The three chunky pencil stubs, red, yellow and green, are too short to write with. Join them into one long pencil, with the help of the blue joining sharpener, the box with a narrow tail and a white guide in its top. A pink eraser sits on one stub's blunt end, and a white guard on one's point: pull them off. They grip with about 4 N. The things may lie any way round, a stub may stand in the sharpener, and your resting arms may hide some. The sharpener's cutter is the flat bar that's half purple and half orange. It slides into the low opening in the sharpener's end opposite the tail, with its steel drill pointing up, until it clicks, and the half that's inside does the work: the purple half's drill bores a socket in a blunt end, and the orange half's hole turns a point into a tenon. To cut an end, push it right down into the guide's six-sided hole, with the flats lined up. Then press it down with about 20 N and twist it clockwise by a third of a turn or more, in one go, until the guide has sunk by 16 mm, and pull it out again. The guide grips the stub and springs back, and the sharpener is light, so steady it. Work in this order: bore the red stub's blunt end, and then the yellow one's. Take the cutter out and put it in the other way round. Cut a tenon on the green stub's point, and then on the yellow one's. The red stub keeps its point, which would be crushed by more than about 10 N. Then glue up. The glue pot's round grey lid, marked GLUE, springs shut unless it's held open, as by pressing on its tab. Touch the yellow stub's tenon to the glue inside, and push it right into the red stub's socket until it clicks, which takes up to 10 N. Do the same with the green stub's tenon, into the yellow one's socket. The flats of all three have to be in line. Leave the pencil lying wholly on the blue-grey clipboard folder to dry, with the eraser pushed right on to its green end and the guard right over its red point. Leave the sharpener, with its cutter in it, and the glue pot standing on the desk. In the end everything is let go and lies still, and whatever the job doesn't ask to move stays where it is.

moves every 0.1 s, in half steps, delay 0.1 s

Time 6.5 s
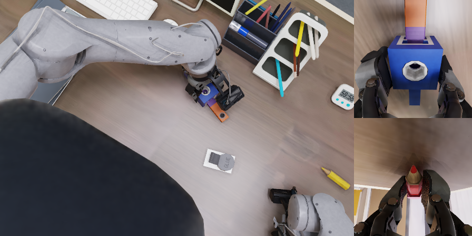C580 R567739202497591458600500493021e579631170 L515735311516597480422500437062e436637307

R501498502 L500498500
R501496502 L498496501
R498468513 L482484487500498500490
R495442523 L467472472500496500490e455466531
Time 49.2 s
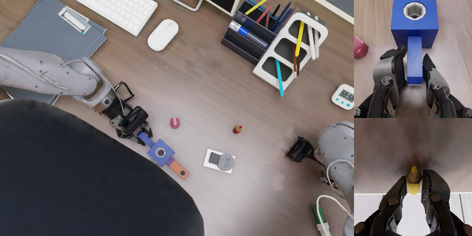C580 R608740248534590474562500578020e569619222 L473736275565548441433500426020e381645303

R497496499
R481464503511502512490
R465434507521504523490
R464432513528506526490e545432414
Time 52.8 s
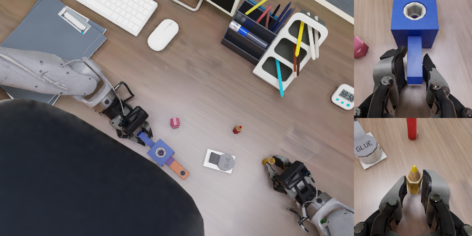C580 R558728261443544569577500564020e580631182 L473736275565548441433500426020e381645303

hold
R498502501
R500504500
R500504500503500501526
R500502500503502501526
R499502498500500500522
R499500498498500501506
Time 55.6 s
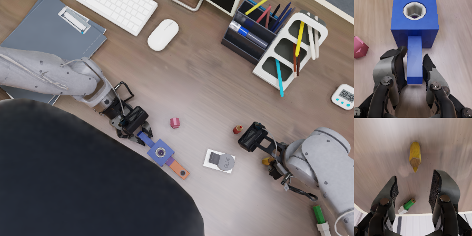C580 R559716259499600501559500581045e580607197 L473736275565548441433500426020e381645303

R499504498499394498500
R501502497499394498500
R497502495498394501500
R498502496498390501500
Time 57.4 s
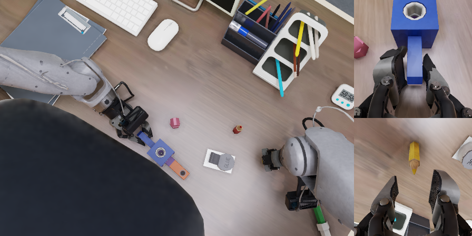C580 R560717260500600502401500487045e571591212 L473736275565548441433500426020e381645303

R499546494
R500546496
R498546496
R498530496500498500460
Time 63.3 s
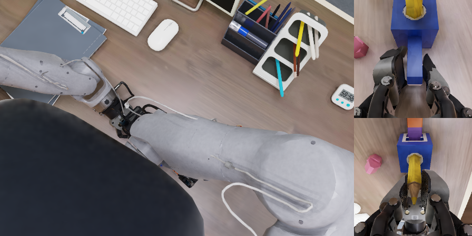C580 R483717266499600500432499426018e536596247 L473736275565548441433500426020e381645303

R500508500
R500506500
hold
hold
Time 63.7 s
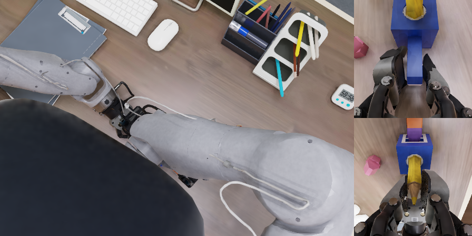C580 R483718266499600500432499426018e536598247 L473736275565548441433500426020e381645303

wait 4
R502500499500540500490
R502504499500582500490
R500508500500600500490
R499512498498600501490
R499512498499600503490
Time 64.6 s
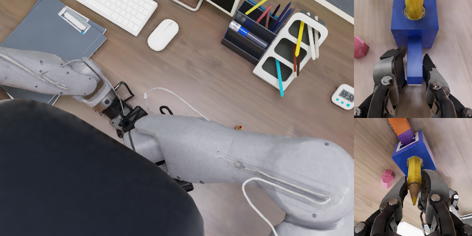C580 R484719266501600501404501473018e541606246 L473736275565548441433500426020e381645303

R499514498500602504490e516532491
R500514500500604500490
R502514499500616500490
R504512498499626498490
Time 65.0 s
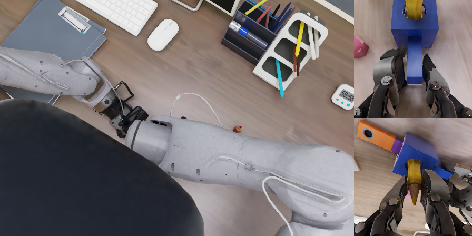C580 R483721266499600501405499532018e546615244 L473736275565548441433500426020e381645303

R504510495497636499490e498512501
R509508491495634498490e496506502
R510506490495626496490
R508506489495594496490
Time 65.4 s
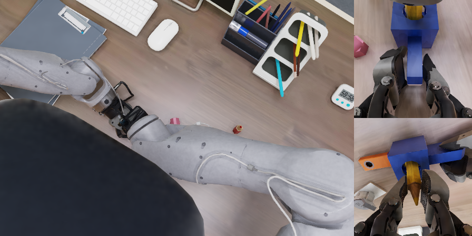C580 R483723267499600503450497587018e547619243 L473736275565548441433500426020e381645303

R501510490495552498490
R499512494496528502490
R499512494498518501490
R501508493498514501490
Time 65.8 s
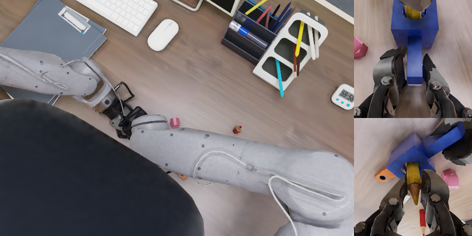C580 R483723266501600501485499599018e547621242 L473736275565548441433500426020e381645303

R501504493498512501490
R501500493498510501490
R501500493498508501490e508512493
R501500493e506510494
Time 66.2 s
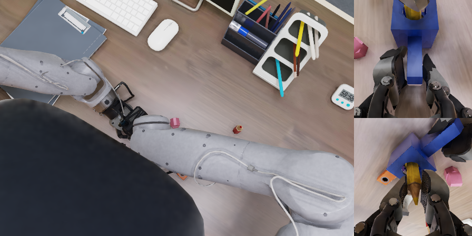C580 R483723266500600502492499600018e548622242 L473736275565548441433500426020e381645303

R500506496
R500510496
R500514496
R500500500
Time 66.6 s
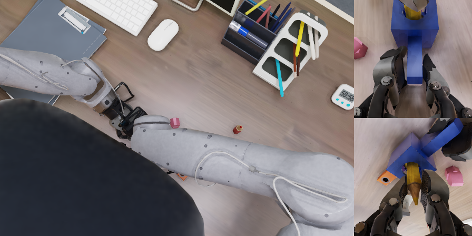C580 R483723266500600501493499600019e548623242 L473736274565548441433500426020e381645303

R500500500500500500490
R500500500
R502498499
hold
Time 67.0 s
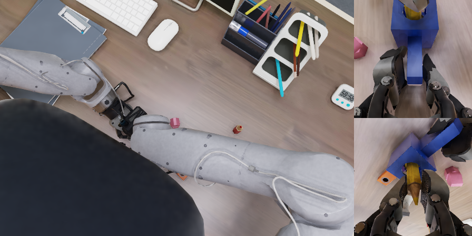C580 R483723266500600501493499600019e548623242 L473736275565548441433500426020e381645303

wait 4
R500472500
R500446500
R508436507500492500490
R518438516500486500490
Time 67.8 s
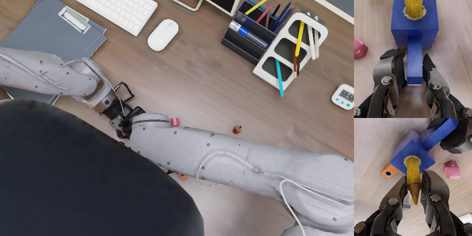C580 R483717266501600501492499600019e550620241 L473735275565547441433500426020e381645303

R536462533503476501490
R550486546503466501490
R562500546502464499490
R562500548502464499490e527502479
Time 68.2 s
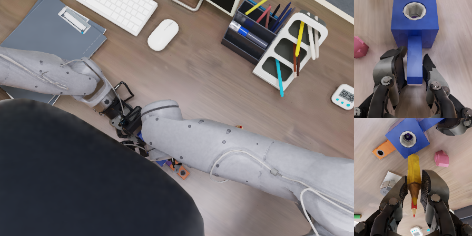C580 R491711271500600500471500596018e554614239 L473736275565548441433500426020e381645303

R562500546500464500490e524506480
R557502546501464502490
R558502544500464500490
R557502542498466501490e480426513
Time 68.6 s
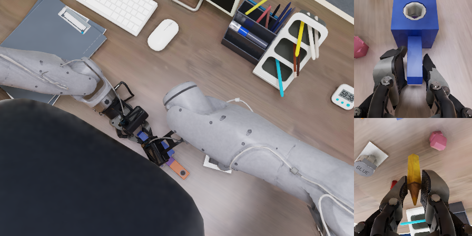C580 R503712279500600501445499584018e558614235 L473736275565548441433500426020e381645303

R570496549500462496490e476428515
R572496552503460496490
R568506550503460496490
R562516544501462497490e464464522
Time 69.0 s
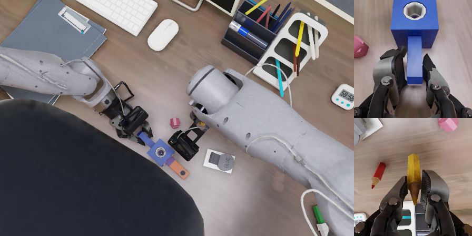C580 R514712288499600500424499565018e555604237 L473736275565548441433500426020e381645303

R547532532501474497490e458480527
R536540524502484495490
R518542513499488498490
R507530505497492499490
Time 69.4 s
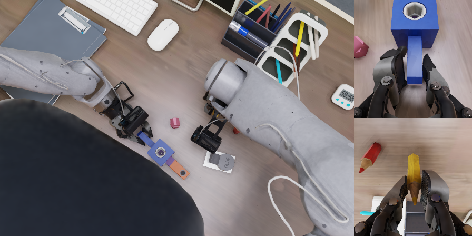C580 R523718294500600501414500552018e550602241 L473736275565548441433500426020e381645303

R502524504
R496524502
R496524500
R496520500e487506509
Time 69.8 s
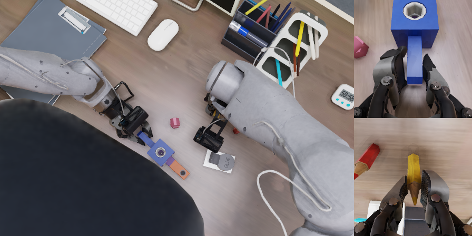C580 R524724294501600500413501550018e548606242 L473736275565548441433500426020e381645303

R496516502e486502508
R499514503
R497512504
R496514500
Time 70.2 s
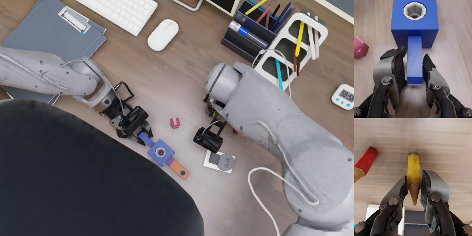C580 R524727294501600500413501550018e546607243 L473736275565548441433500426020e381645303

R496510502
R496506502
R496502502
hold
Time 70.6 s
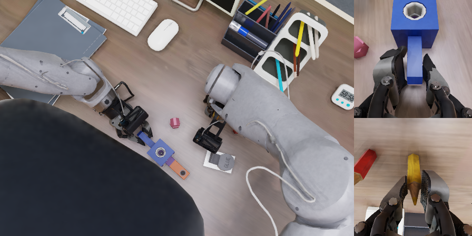C580 R524728294501600500413501550018e546608244 L473736275565548441433500426020e381645303

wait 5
R496502502501500502528
R496502502501500502528
R497502499500500500524
R496500502500498500506
R496500500
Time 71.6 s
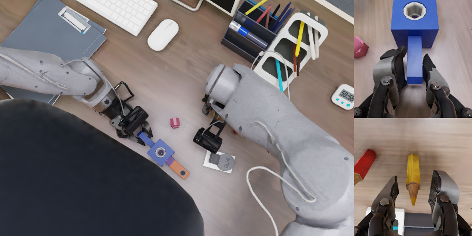C580 R524728294500600500413500550045e546608244 L473736275565548441433500426020e381645303

hold
hold
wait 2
R496454502
R498410501
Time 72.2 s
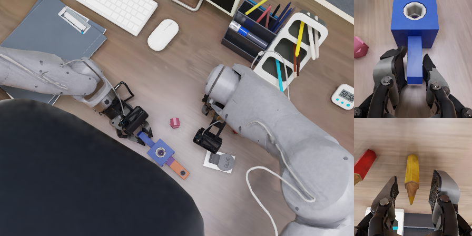C580 R523727294500600499413501549045e546607243 L473736275565548441433500426020e381645303

R495400496503514501500
R490418482504528498500
R481456465502534499506
R477482462501536502506e514478483
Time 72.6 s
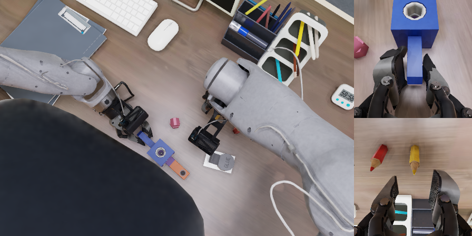C580 R522712291501600500420501560046e550597239 L473736275565548441433500426020e381645303

R476500456499538503505e504482491
R484502458501536497500
R482504455500536500500
R479504457501536502500e496482497
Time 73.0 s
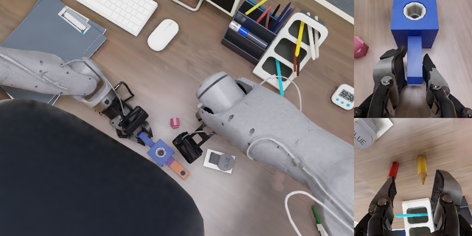C580 R518712282501600500440500580051e552594237 L473736275565548441433500426020e381645303

R480504459500538500500e489478501
R484504458499536498500
R481506456499536498500
R481506456499538498500
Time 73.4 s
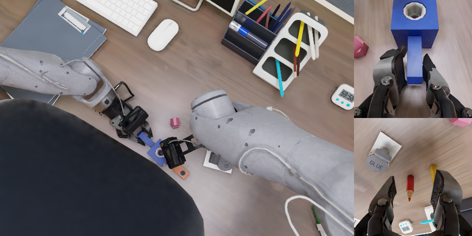C580 R513713274501600501465500594051e552592236 L473736275565548441433500426020e381645303

R481504456500536500500
R481504456500536500500
R481504456500538500500
R479506457500538500500e519520492
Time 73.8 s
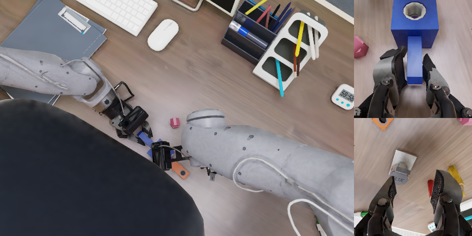C580 R510714266502600501492499600051e552592236 L473736275565548441433500426020e381645303

R476506456498536501500e521526493
R472506453499536503500
R474508457501538502500
R476510456498538501500
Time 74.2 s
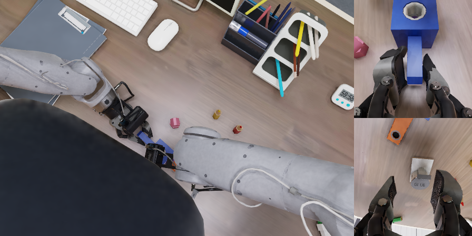C580 R506715257502600501520498598051e555596235 L473736275565548441433500426020e381645303

R476516463498536501500
R475520470499536503500
R475530479499538503500e510558501
R477534487499534503500e508562502
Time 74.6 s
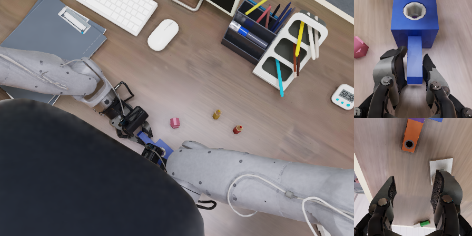C580 R502719251503600501546498589051e556602235 L473736275565548441433500426020e381645303

R482526492499522503500
R487522498498516501500
R489520506500514500500
R489520506501512502500
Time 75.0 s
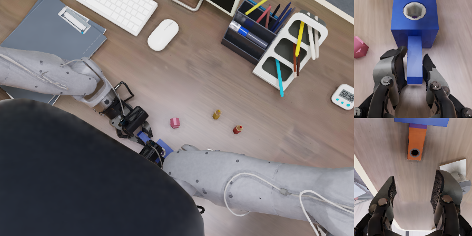C580 R499724250502600500560499580051e557610236 L473736275565548441433500426020e381645303

R490516503501510502500
R493514504500508500500
R491514505500508500500
R492512507501508502500
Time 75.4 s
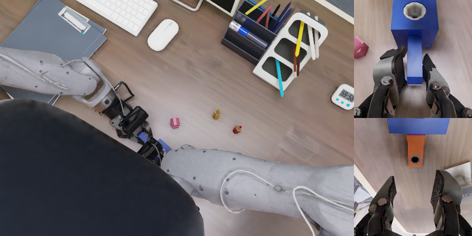C580 R498727251503600500565498576051e556614237 L473736275565548441433500426020e381645303

R493512504501508502500
R495508503
R496502502
R497500504
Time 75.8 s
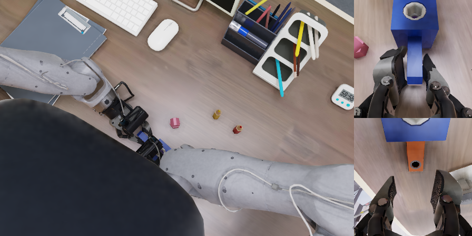C580 R498729251502600500568498573051e556616237 L473736275565548441433500426020e381645303

R497500504
hold
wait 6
R493520508499500503500
R489540517500500504500
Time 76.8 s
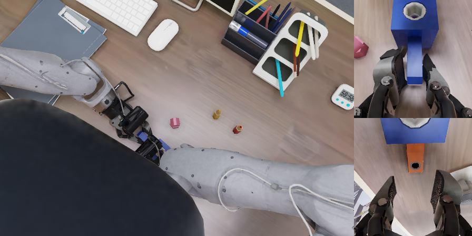C580 R497730252501600500568499573051e555617237 L473736275565548441433500426020e381645303

R487552518
R486554512
R490534503500498500460
R496514497500498500460
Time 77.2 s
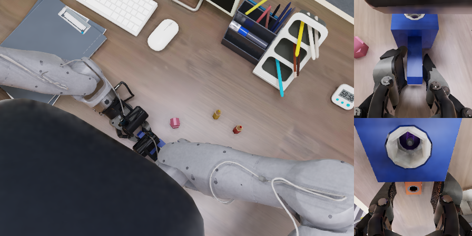C580 R494738255500600501568500573046e552623239 L473736275565548441433500426020e381645303

R503502496500500500460
R504502498500500500475
R504502498500500500475
R504502498499500498475
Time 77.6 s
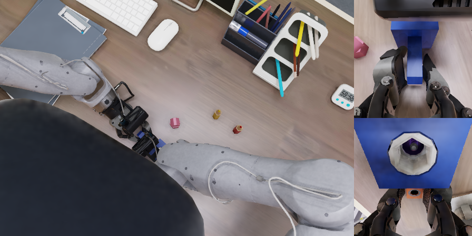C580 R494739255499600501568500573026e552624239 L473736275565548441433500426020e381645303

R504500498
R505496497
R522496481
R537496468
R550498457e544494465 L497502504
